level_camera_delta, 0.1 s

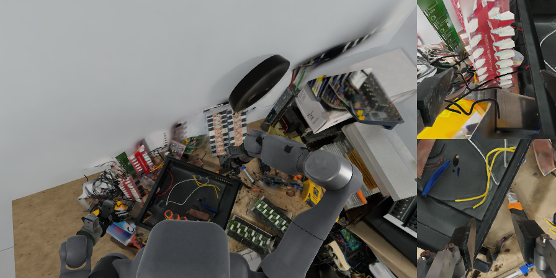R 100 1186 465, -33 94 -4, -20 -3 98, 41. L -338 1163 331, 27 59 76, 94 2 -35, 88. Camera 1351, 2 88 48, 100 -2 0

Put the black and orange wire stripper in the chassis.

R522508536500488498501
